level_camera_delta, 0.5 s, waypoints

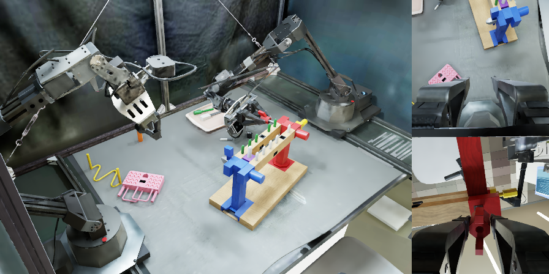R 184 603 892, 75 2 -66, 65 -15 74, 22. L -117 452 622, 38 89 25, 54 1 -84, 29. Camera 755, 0 60 80, 100 0 0

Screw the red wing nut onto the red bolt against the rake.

R508500493500500500479 L499499500500500500499
